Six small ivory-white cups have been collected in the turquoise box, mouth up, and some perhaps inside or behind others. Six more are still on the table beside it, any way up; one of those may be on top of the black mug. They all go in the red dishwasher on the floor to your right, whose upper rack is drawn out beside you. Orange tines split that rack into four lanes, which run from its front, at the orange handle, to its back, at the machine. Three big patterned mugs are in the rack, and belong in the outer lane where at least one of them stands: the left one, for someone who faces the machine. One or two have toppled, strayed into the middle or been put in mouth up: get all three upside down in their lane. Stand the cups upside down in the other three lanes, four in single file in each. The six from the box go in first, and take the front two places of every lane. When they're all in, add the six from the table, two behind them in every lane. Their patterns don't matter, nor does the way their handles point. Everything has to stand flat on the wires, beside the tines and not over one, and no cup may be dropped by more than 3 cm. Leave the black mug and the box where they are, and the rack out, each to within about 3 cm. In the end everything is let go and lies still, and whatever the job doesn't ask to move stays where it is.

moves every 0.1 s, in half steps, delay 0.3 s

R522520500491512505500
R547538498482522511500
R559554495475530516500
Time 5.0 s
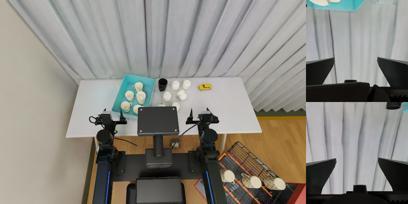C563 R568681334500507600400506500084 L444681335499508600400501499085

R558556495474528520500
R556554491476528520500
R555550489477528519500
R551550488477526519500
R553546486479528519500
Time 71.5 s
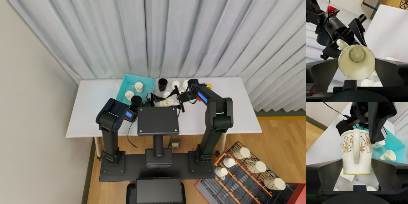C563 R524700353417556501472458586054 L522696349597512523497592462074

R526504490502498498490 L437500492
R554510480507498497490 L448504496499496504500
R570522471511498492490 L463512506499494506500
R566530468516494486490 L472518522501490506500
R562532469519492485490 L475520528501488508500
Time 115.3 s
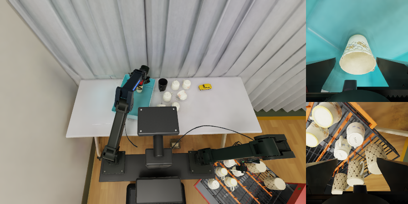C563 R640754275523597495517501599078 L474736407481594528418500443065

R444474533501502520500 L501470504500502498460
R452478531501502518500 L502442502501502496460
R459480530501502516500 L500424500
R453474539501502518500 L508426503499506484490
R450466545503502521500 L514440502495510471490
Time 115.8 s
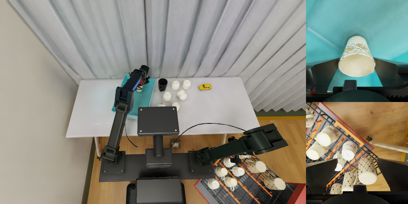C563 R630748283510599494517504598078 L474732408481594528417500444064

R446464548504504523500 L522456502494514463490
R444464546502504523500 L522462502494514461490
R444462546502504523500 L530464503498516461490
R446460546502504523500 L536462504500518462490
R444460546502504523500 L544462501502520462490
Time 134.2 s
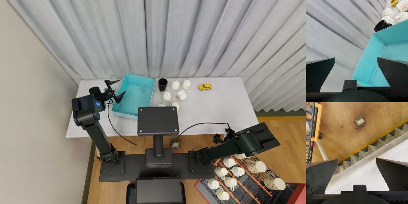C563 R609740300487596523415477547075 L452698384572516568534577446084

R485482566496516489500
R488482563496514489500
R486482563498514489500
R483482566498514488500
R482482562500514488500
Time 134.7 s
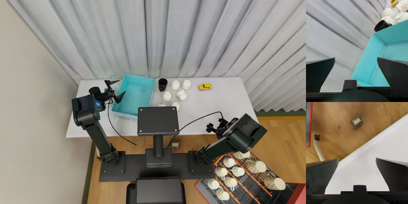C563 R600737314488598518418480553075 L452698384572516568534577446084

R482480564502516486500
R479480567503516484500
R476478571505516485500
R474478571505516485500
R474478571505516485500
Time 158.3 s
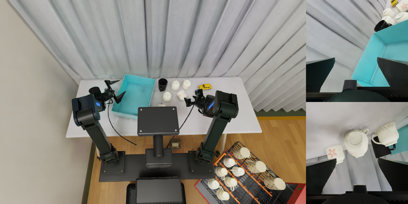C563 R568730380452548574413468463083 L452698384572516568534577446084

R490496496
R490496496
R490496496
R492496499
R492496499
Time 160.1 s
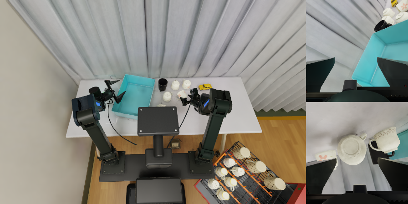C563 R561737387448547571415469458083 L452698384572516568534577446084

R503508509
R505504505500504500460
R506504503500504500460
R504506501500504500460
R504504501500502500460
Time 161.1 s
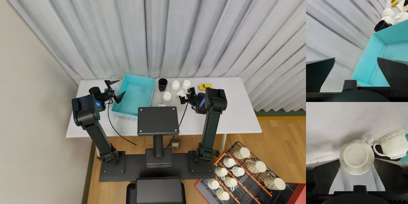C563 R559740390448546573414469458064 L452698384572516568534577446084

R497464504
R497500495
R496498497
R498494500
R498494500
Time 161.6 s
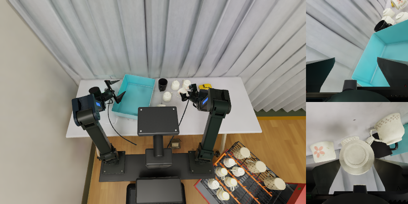C563 R560730390450547572413469460064 L452698384572516568534577446084

R498494500
R496494501
R496494501
R498496502
hold
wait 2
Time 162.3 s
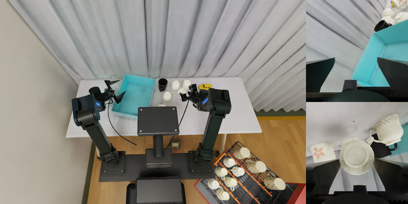C563 R560730390449547572414469460064 L452698384572516568534577446084

R509486491501500496490
R519472481499502494490
R536478463496502487490
R549494449493504481490
R552506442491504480490
R550510441491504478490
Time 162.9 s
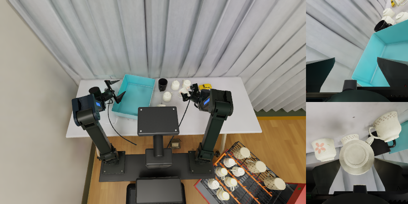C563 R564725386452549573412473461064 L452698384572516568534577446084

R550510439492502476490
R548512439492502476490
R547514437491502478490
R545516434489502478490
R543514434489502478490
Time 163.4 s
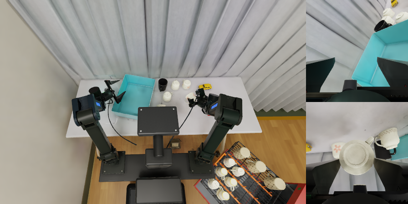C563 R576726372463560571408486464064 L452698384572516568534577446084

R541514434487502478490
R541514432487502478490
R540514429487500480490
R540512429487500480490
R540510429485500479490
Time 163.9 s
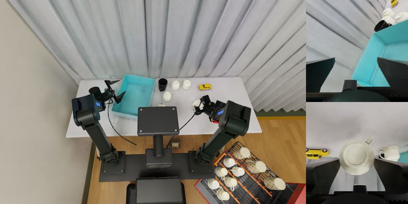C563 R586727358474568568406498466064 L452698384572516568534577446084

R538508429485500479490
R538506427485500479490
R536506427483500479490
R536506429483500479490
R536506429481500481490
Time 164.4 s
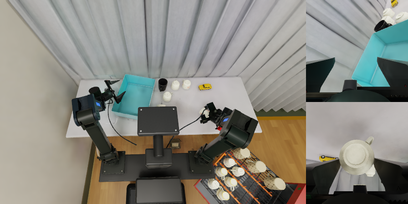C563 R596728343487577563406511467064 L452698384572516568534577446084

R538504427481500481490
R536504427481500481490
R534506427479498482490
R534506427478498484490
R534506427478500484490
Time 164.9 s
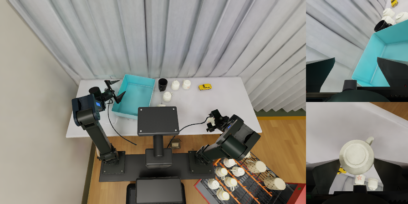C563 R607727327503584554409524467064 L452698384572516568534577446084

R532506428478500484490
R532510426478498486490
R530512426477498490490
R528516426477498492490
R528518428477498492490
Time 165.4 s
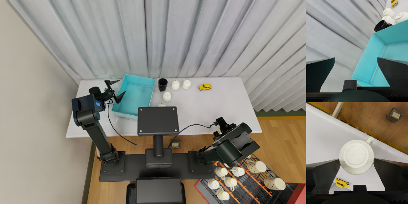C563 R617727311516589542412532465064 L452698384572516568534577446084

R528518430477498492490
R530520430477498494490
R530522430477498494490
R527520435481496495490
R525522435480496497490
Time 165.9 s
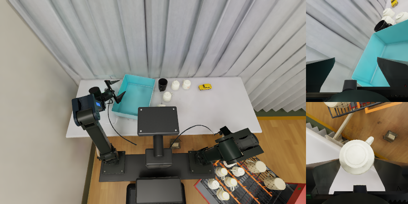C563 R625732295522594527414532460064 L452698384572516568534577446084

R525524433480496497490
R522524437480496499490
R522524437482496499490
R523526435482496499490
R523528431480496501490
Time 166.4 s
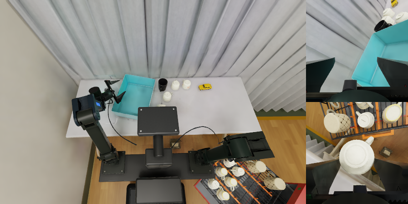C563 R632737280526596514416530455064 L452698384572516568534577446084

R525528431480496501490
R523528433482496501490
R523526431481494503490
R523526431481494503490
R523526433481496503490
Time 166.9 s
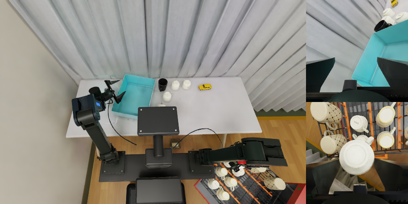C563 R640744263528596501418525449064 L452698384572516568534577446084

R521526433481496503490
R521524433481496503490
R523524433481496503490
R523522433481496503490
R521522431481496503490
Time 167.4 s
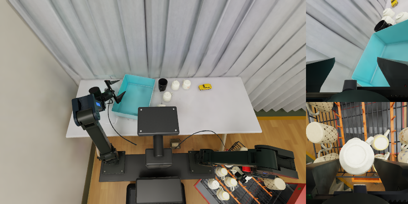C563 R647749249530595491419520445064 L452698384572516568534577446084

R521522433483496505490
R519524432483496505490
R519524432483496505490
R517524432483496505490
R517524432481498505490
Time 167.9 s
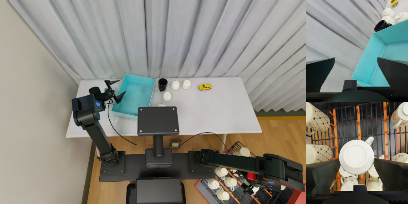C563 R656754233532592480421515440064 L452698384572516568534577446084

R515526432481498507490
R515526432483498507490
R513532433483498507490
R511540435483498507490
R508542440485498508490
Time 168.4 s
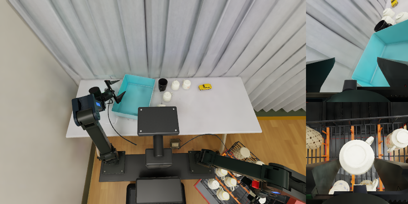C563 R664760215534589468423507437064 L452698384572516568534577446084

R500552462489500506490
R495560483493500505490
R488548496499500508490
R488538498499502506490
R492534497
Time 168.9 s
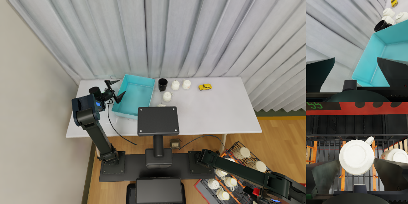C563 R667771206534586462424501435064 L452698384572516568534577446084

R490540500499502506490
R488536500499502506490
R490528498
R490522498499502506490
R488522500499502506490
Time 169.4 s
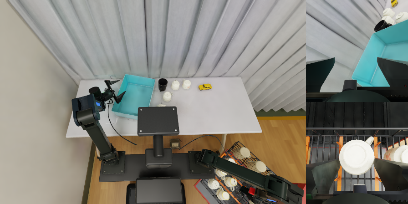C563 R667777205534586462424501435064 L452698384572516568534577446084

R486524500499502506490
R486526500499502506490
R488520500499502506490
R488512500499502506490
R488510500499502506490
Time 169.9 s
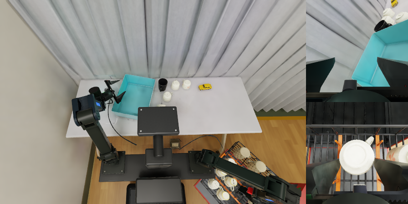C563 R667781205534586461424501435064 L452698384572516568534577446084

R488508500499502506490
R488508500499502506490
R486508500499502508490
R488508500499502508490
R488508500501502506490
R491506503
R496504501
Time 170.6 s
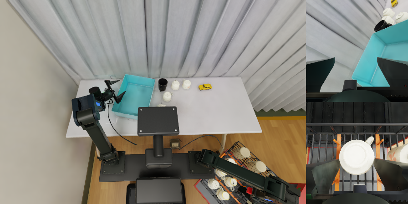C563 R667782205533586461423500436064 L452698384572516568534577446084

hold
hold
hold
hold
R500500500500500500514
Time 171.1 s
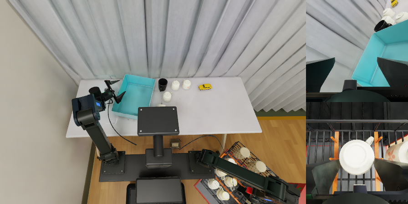C563 R665783205531587461423499436064 L452698384572516568534577446084

R500500500500500500510
R498474500500500500508
R498448502
R500432502
R499432504
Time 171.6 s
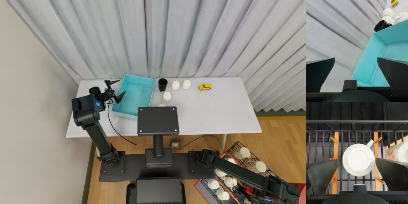C563 R665782205531587461423499436073 L452698384572516568534577446084

R487450528504502503500
R480462551507506505500
R475476569509508506500
R472482572509510506500
R470486570509512506500
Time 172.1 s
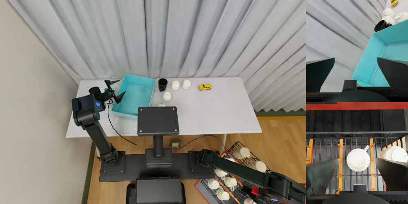C563 R664767209530587461422499438073 L452698384572516568534577446084

R468486570508512503500
R466488571508512503500
R466490570508512503500
R464488569508512503500
R462488569506514503500
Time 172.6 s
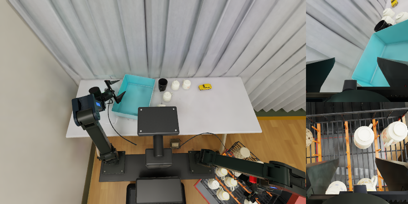C563 R658763225524590464417499444073 L452698384572516568534577446084

R462488569506514503500
R459488566506512503500
R457488566506512503500
R457488566506512503500
R457488566508512503500
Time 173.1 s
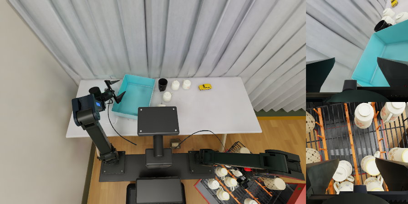C563 R650759241520591465413500451073 L452698384572516568534577446084

R457486564506512503500
R455486564506512503500
R455486566506512503500
R455486566508512501500
R457484566508512501500
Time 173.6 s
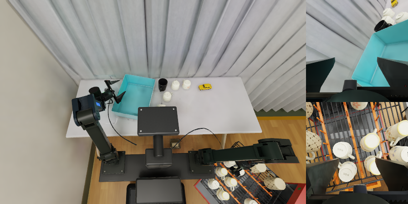C563 R641756257516593466409500458073 L452698384572516568534577446084

R457484566508512501500
R457484568508510503500
R455484566510510504500
R453484565510512504500
R451484565510512504500
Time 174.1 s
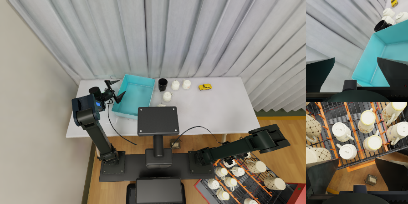C563 R633752273515594468407502464073 L452698384572516568534577446084

R449484565510510504500
R447482562512510504505
R445482562511510506505
R446482560509512506500
R444482558509512506500
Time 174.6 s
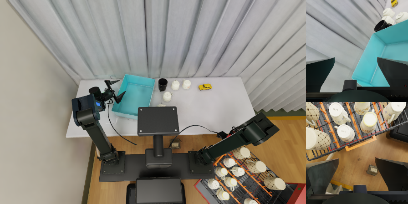C563 R624748288514595473405505469075 L452698384572516568534577446084

R444482558511510506500
R447484552509510506500
R445484550509510506500
R441482549511510506500
R435484550513510506500
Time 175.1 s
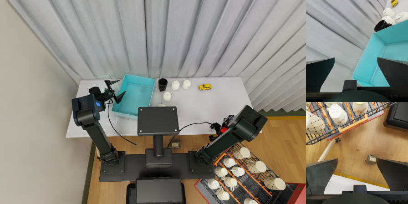C563 R612744302511597478403505475077 L452698384572516568534577446084

R433488548513510506500
R432490546513510506500
R430492541513510508500
R427494539515508508500
R427496537515508508500
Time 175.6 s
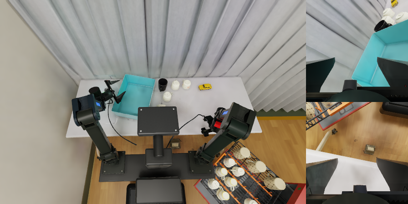C563 R599741313509599486402506480077 L452698384572516568534577446084

R427496539519508509500
R428498541521508509500
R428498541520508511500
R428496541520506513500
R427494541522506514500
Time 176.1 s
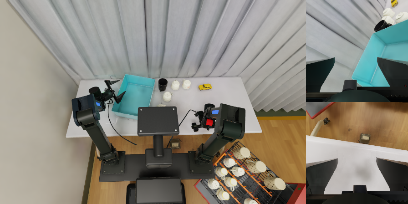C563 R583740322504600497401503484077 L452698384572516568534577446084

R428494541522506516500
R428490541519506517500
R428484543517506517500
R428482543517506517500
R430478545515506519500
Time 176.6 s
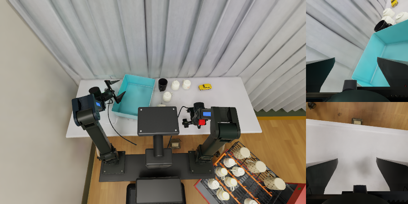C563 R567739331495599512401497487077 L452698384572516568534577446084

R430476545513506518500
R430476543513506518500
R428476541511506518500
R428472541511506518500
R430472541511506518500
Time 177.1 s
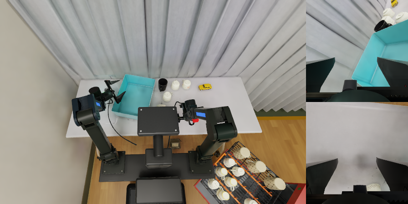C563 R549735340483596523402485491077 L452698384572516568534577446084

R431472539511506518500
R435474536512504516500
R442476531510504514500
R453478527508504511500
R470484520507502509500
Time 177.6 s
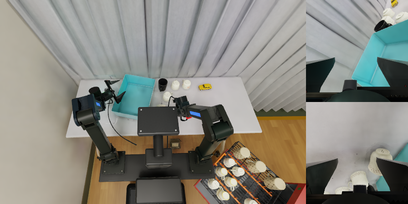C563 R535730348474592531403475493077 L452698384572516568534577446084

R477488517507502507500
R475488516507500507500
R473486518507500507500
R477486517507500507500
R480488513505500505500
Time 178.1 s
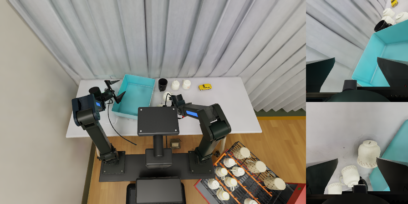C563 R529729351471589534405471494077 L452698384572516568534577446084

R480488513505500505500
R479488515505500505500
R481488515507500505500
R486490512506500503500
R491492509
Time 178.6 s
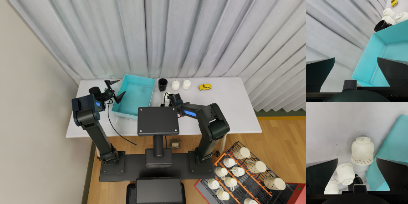C563 R525727353468588536405468495077 L452698384572516568534577446084

R495492507
R497494506
R497494506
R497494506
R497494506
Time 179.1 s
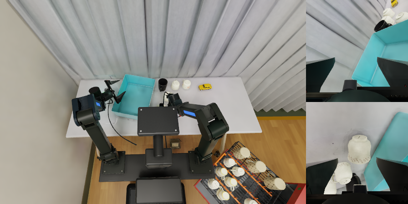C563 R524727354467587537406467494077 L452698384572516568534577446084

R497496504
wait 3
R486508502
R471518501500500498500
R470544509
R479562517
R487562520
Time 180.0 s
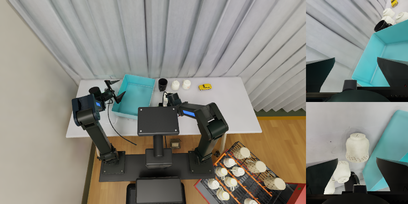C563 R521727355467586538406467493077 L452698384572516568534577446084

R487552520
R489540516
R492532511
R495518505
R500508502
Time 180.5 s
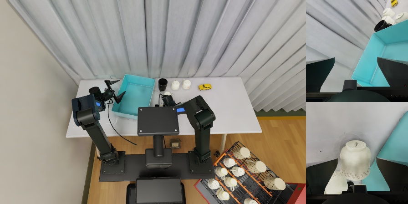C563 R516741359468587538406468493077 L452698384572516568534577446084

R502506498498502500460
R503506496498502498460
R503506496498502500460
R503506496498502500460
R503506496498500500460
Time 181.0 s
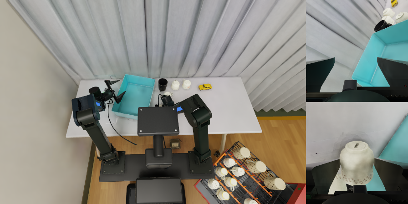C563 R516742360468586539406468493065 L452698384572516568534577446084

R503460496
R503414496
R498426502
R497466506
R503500494
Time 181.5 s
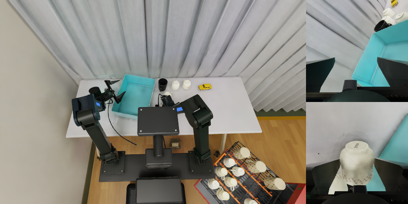C563 R516736358469588537405469495065 L452698384572516568534577446084

hold
hold
hold
R508482503
R513466506500496500490
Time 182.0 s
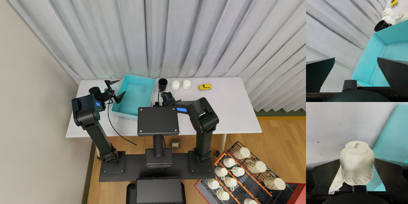C563 R516732359469587538405468495065 L452698384572516568534577446084

R536478516500492502490
R554496527500486502490
R564508529498484500490
R563510522498482500490
R560508520500482502490
R560508518500482502490
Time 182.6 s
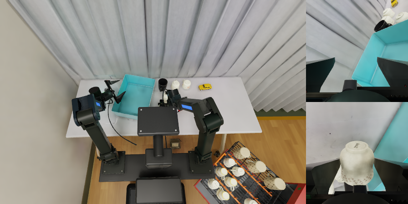C563 R527729364467588535406468491065 L452698384572516568534577446084

R565506515502482500490
R565504511502482500490
R564504506502482502490
R562504504502482502490
R563506500502482502490
